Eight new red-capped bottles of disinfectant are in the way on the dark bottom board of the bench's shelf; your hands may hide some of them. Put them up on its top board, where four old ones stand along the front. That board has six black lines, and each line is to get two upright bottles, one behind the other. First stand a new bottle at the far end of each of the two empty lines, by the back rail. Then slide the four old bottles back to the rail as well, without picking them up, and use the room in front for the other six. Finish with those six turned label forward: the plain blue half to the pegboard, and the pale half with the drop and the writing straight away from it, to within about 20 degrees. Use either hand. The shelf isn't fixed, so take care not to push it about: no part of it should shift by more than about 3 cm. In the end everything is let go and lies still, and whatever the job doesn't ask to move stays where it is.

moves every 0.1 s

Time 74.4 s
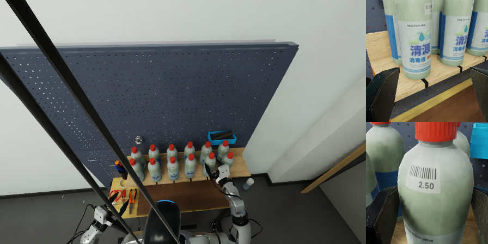C546 R537673345459500591591501541059e564694267 L430683303547500588588500453062e422704226

R496503499499498500519
R496504499499498500515
R497512500495499499500
R501512494497503499500
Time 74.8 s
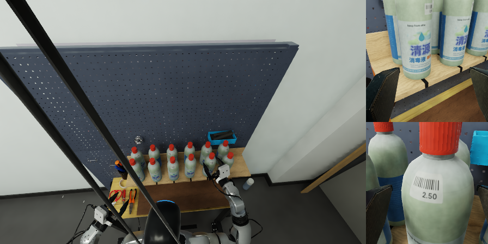C546 R537672345459499591591501541075e563695266 L430683303547500588588500453062e422704226

R505511487500508499500
R510513469502504500500
R512516454502497500500
R513520449501492499500
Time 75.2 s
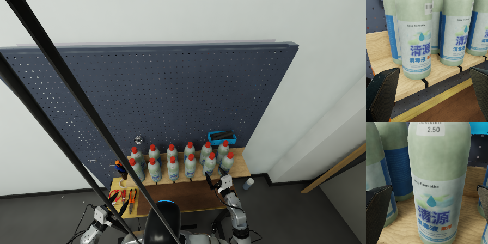C546 R540680333460500592592504540075e562702256 L430683303547500588588500453062e422704226

R511518451502491498500
R507515464501493497500
R505511474500495497500
R501505487500497498500
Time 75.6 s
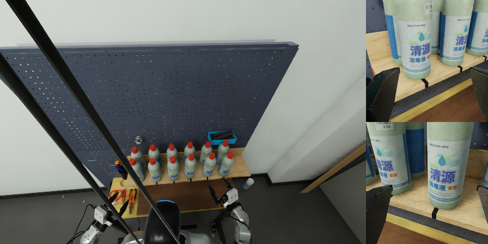C546 R543685321453499588588502547075e558708246 L430683303547500588588500453062e422704226

R501503494
R499502498
R499503499
R499503499
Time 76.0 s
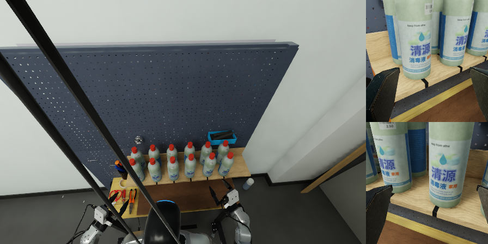C546 R543685320453499588588502547075e558708245 L430683303547500588588500453062e422704226

R499503499
R500502500
hold
hold
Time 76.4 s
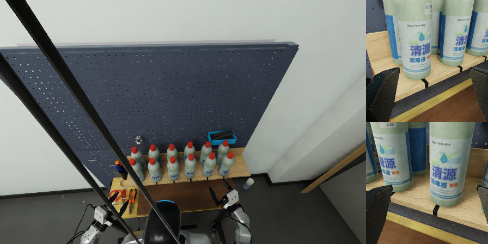C546 R543685320453499588588502547075e558708245 L430683303547500588588500453062e422704226

hold
hold
hold
hold
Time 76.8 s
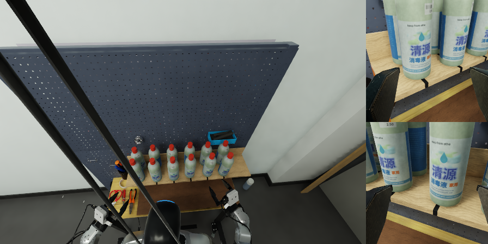C546 R543685320453499588588502547075e558708245 L430683303547500588588500453062e422704226

hold
hold
hold
hold
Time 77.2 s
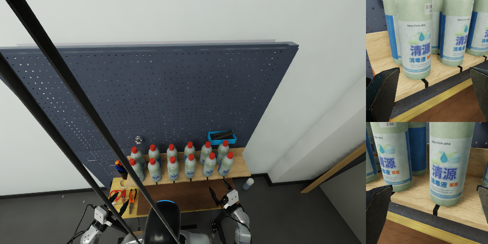C546 R543685320453500588588502547075e558708245 L430683303547500588588500453062e422704226

hold
hold
hold
hold
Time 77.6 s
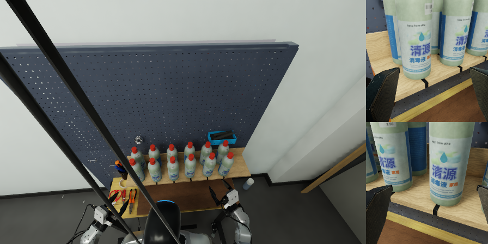C546 R543685320453500588588502547075e558708245 L430683303547500588588500453062e422704226

done
